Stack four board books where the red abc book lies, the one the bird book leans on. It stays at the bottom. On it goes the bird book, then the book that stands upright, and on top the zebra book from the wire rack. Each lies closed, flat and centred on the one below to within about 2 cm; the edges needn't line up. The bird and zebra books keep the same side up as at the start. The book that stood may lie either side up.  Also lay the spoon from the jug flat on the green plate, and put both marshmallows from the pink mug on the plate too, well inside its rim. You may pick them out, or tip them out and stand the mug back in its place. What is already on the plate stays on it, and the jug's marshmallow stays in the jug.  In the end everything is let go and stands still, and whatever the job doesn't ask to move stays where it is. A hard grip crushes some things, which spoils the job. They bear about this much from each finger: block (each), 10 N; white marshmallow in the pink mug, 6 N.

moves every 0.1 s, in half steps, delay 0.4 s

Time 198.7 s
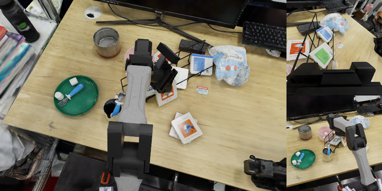C565 R526673335569569522550476417032

R500496500500500500494
R500496500500500500494
R498498502502502502494
R498496502502502502495
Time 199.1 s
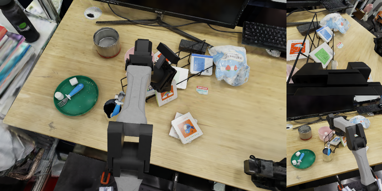C565 R526673335569569522550476417022

R496500504504502502495
R498500504502500502495
R498500502502500500495
R498500502502500500507
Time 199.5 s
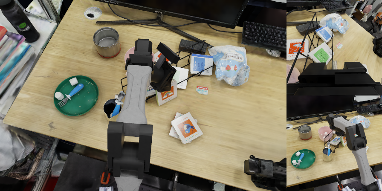C565 R526673334569569521550475417013

hold
hold
hold
R498498500
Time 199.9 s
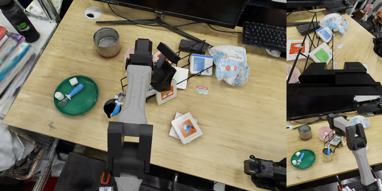C565 R526673334569569521550476417012

hold
R498494498
R500490498
R500486496
R500482496
R500480496
R500476496
R500476498
R500476498
R500476498
R502476498
R502476498
R502478498
R502482498
R502486496
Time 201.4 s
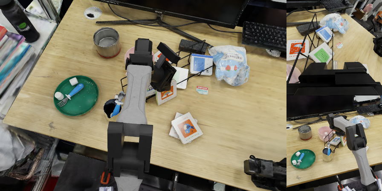C565 R526672334569569521550476417012

R502490496
R502492496
R502492496
R502492498
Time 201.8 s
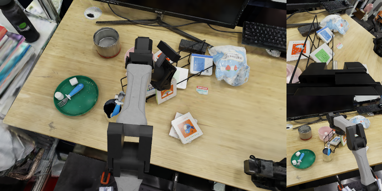C565 R526671335569569522550477417012

R502492498
R502494498
hold
hold
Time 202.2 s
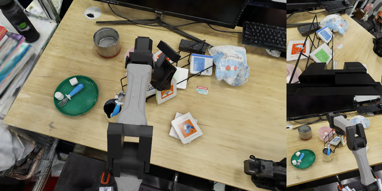C565 R526671334569569522550476417012

hold
R502504498
R502504498
hold
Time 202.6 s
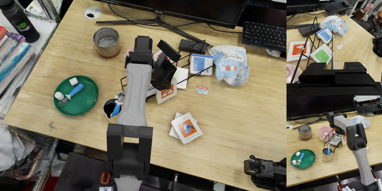C565 R526669334569569522550477417012

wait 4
R502496496
R502488492
R504474486
R508462480496500500500
R511446478498500500500
R513436478
R514430484510498502500
R514428490518498504500
R514440486526498509500
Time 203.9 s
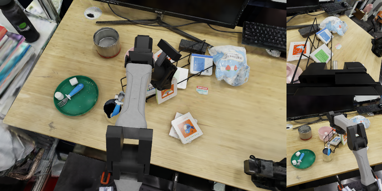C565 R526667333569569522550477417012

R512460490532498513500
R510488490538498519500
R510504498543498521500
R510512502547498523500
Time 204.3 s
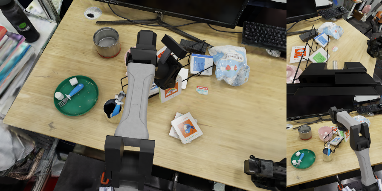C565 R528656330569568524549480415012

R510510508553496523500
R510504512557496525500
R510500512559496525500
R510494514561496524500
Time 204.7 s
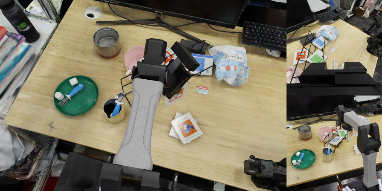C565 R531653322566568531548494412012

R508494514559496523500
R506494514559496523500
R506494514559496523500
R508492510559496523500
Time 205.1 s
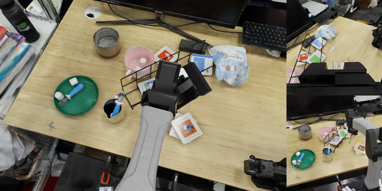C565 R534656315560568543545516412012

R508490508559494523500
R508486508559494523500
R508484506559492521500
R506482506559492521500
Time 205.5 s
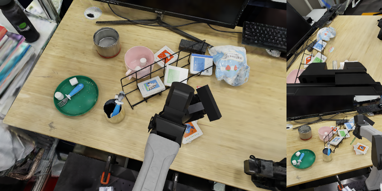C565 R537657310555563555539539416012

R506482502560492519500
R506482500558492519500
R506484498558492519500
R506488500552492517500
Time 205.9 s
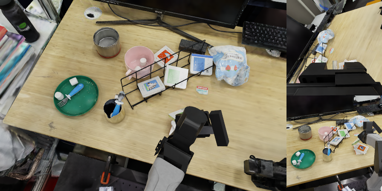C565 R540659305551555566531559426012

R504492500548492515500
R500498506540490511500
R500508510532490507500
R498520516522490505500
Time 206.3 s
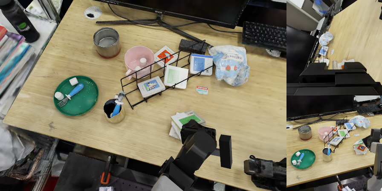C565 R543661300549546574521576439012

R496530516514492504500
R494528514510492502500
R494524512508494502500
R494522512508494502500
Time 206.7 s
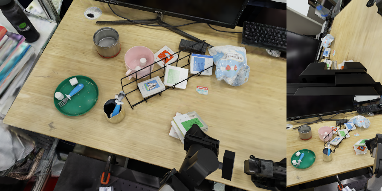C565 R545662298548537580517585451012

R494524512508494502500
R494522510506494504500
R492522510506494504500
R492522510506494504500
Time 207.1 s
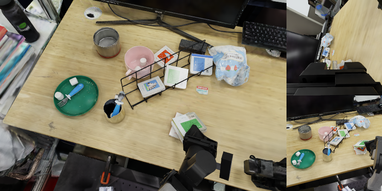C565 R545666298547535581517586453012

R492520508504494504500
R490522506504492506500
R490516508504492506500
R490516508504494504500
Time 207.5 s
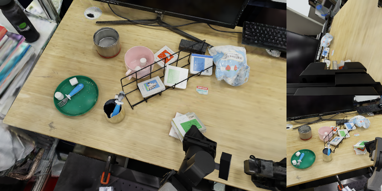C565 R545668298548534581517587453012

R490516508504494506500
R490516506504494506500
R490514506502494506500
R492506504
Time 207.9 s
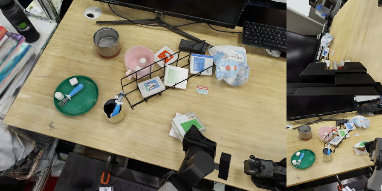C565 R546668298548534581518587454012

R496502502
hold
hold
hold
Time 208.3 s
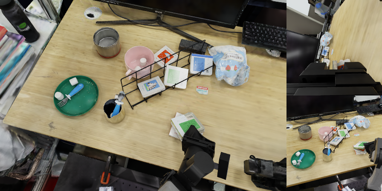C565 R545670299545534582517588455013

hold
hold
R502502500500502500540
R500502500500500500540
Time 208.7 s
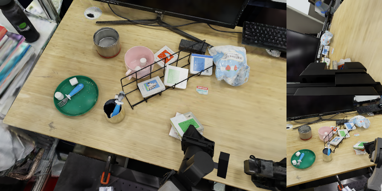C565 R544670299544534583517588456013

R500502500500500500535
R500504498498500500513
R500504498
hold
hold
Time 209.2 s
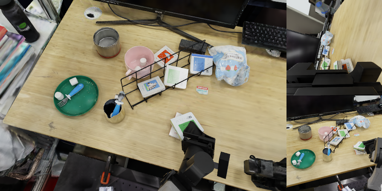C565 R544670299544533583517588456051

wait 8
R498498498500498500500
R498496496504496498500
R500492486506494496500
R501490478508492496500
R505482474512492494500
R507470476516490490500
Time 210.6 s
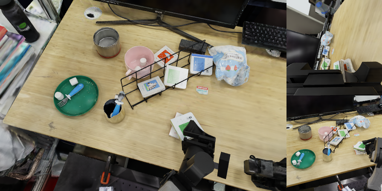C565 R544670299544533583517588456058

R507460472518488490500
R505454470518486490500
R499450480512486492500
R488446494506486494500
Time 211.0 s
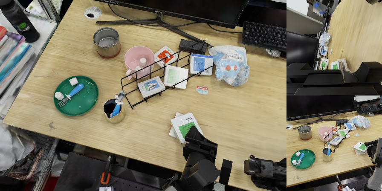C565 R546672294543534583514589457058

R463460523488484500500
R449480545470482507500
R438494562458482511500
R434510564450484513500
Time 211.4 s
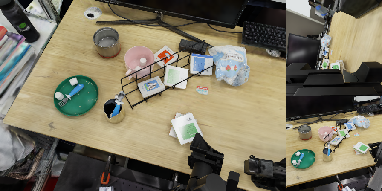C565 R548669288542530586515591461058

R439520554444488515500
R441522547442492515500
R443524547440492514500
R439530542440492514500
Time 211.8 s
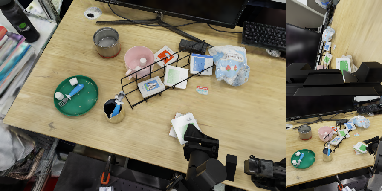C565 R540664296530539587519587455058

R437532540438490512500
R435528538438490512500
R435522538440490510500
R435516536440490510500
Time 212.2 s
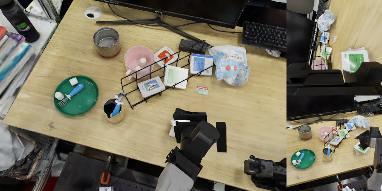C565 R530664307519559579519576438058

R433516532440490510500
R433516530440490510500
R431514528440488508500
R431510524442488509500
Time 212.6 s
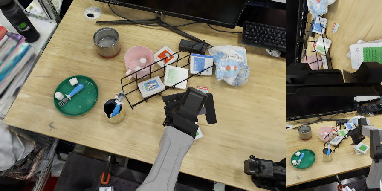C565 R520666318507578562522559423058

R448506505454494505500
R456502497464496503500
R466498493470498501500
R474494509476498499500
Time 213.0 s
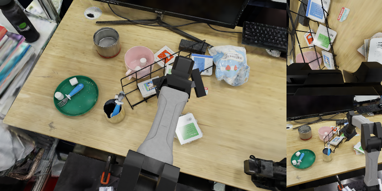C565 R510667329498591542528541413058

R476500507482498500500
R476504503488498498500
R480506499492500498500
R486504512498500496500
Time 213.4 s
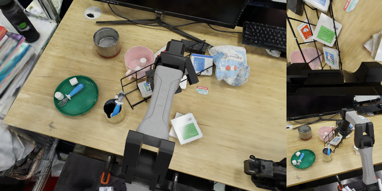C565 R505666333493596529531529409058

R488502520
R490504520504500494500
R490508514504500494500
R490512508
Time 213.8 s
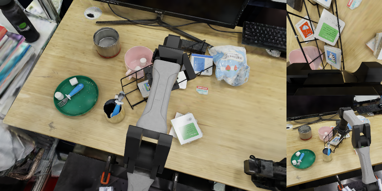C565 R503666334492597525532526409058

R490514506500500494500
R492500512504500494500
R492492518506500494500
R492492518506500494500
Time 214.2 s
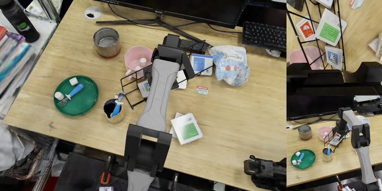C565 R503668335492597524532525409058

R492492518506500494500
R494492518508500494500
R492492518506500494500
R494492516506500494500
R498492514506502494500
R504492510506502496500
R506492508
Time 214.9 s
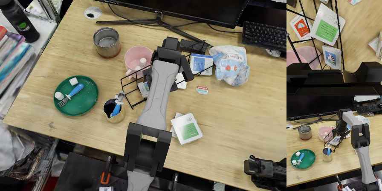C565 R502670334492597522532524408058

R506494502
R504494498
R502494498
R502494496
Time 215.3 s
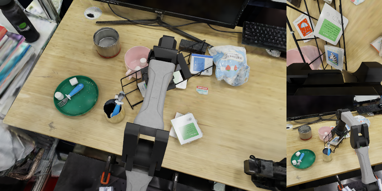C565 R501670336494597524533525409058

R500494496
R500494496
R500494496
R500494496
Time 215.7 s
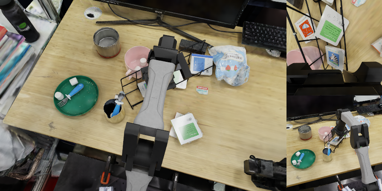C565 R501670337494597525533526409058

R498496496
R498496496
R498496496
R500496498
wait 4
R498504498
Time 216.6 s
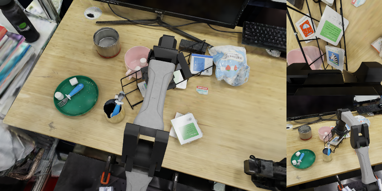C565 R501669336494597525533526409058

R498506498
R498512496496500500500
R500516500496500500500
R500526500494500502500
R500536500492500502500
R500536500492500502500
R500544498490500502500
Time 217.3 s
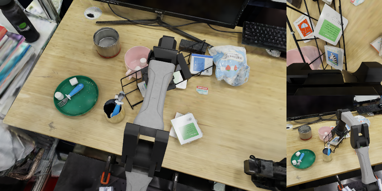C565 R501670336494597524533525409058

R500550498488500502500
R500556498486500504500
R500558496486500504500
R500562496486500504500
R500562496486500504500
R498560496486500502500
R498562496486500502500
R500562496486500502500
R500560496486500504500
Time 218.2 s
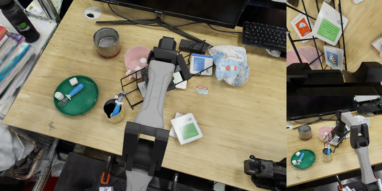C565 R501671335494597523533524409058

R500558496486500504500
R500556496488500504500
R500550498488500502500
R500546498490500502500
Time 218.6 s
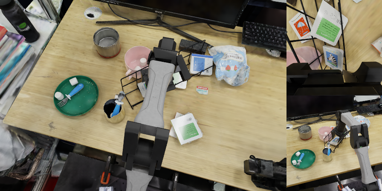C565 R501672335494597522533523408058

R500546498490500502500
R500540498490500502500
R500528500494500502500
R500512500
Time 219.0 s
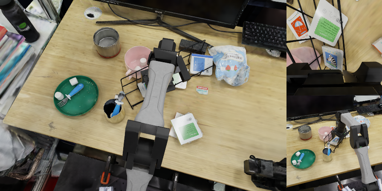C565 R501674335493598521533522408058

R500506498
R498506498
R498506498
R500506498
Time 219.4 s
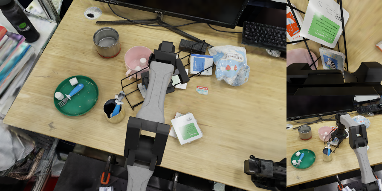C565 R501679335492598518533519407058

R500506498
R500506498
R500504498
R500504498
R500504498
R498504498
hold
R500502498502500500500
R500500500506500502500
R498498502512500504500
R498494502518500506500
R498492506522498509500
R498490506526498513500
R498488506530498513500
R498486504532498515500
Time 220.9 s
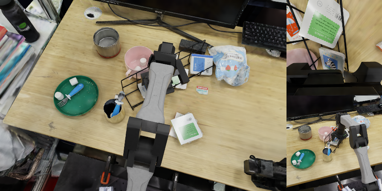C565 R501679335492598520532521408058

R498484504534498513500
R498484504534496513500
R498482504536496513500
R498482502536496513500
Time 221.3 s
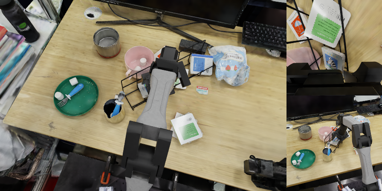C565 R501677336488594531530534411058

R498480502536498513500
R498482502534498511500
R498482500532498511500
R500486500526500509500
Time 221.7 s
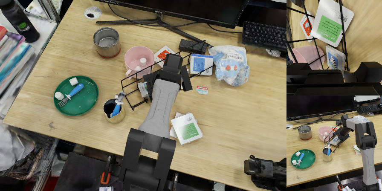C565 R500675336482587546528550418058

R500488500520500506500
R500492498512500502495
R500494498508500498495
R502494498506500498494
